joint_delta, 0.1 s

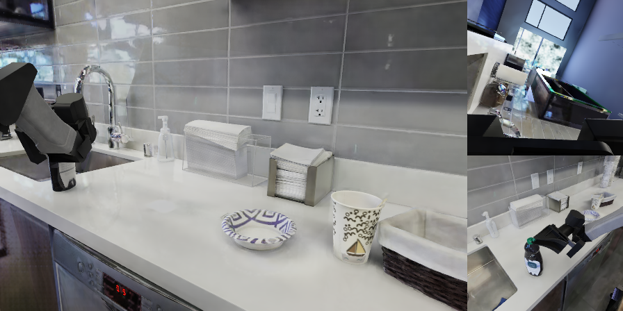R joints 47 120 79 63 -64 -93, 276 494 232, -38 91 16, -30 -29 91, 24. Camera 70 -452 304, 68 70 -22, 72 -69 2

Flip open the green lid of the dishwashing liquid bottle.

R500500498484499500511
